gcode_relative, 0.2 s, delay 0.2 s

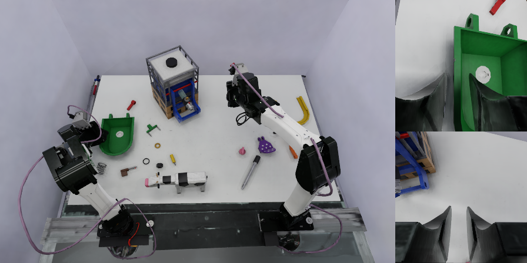R 463 -110 214, 82 23 -52, 26 -97 -1, 19. L 399 455 41, 88 -12 -46, 6 -93 36, 31. Camera -169 60 981, 52 -3 -86, -3 -100 2

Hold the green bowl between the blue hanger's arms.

T1 G91 G1 X0.0 Y0.0 Z0.0 A0.0 B0.0 C0.0 S19.2
T2 G91 G1 X0.3 Y0.0 Z0.2 A0.0 B0.0 C0.0 S0.0
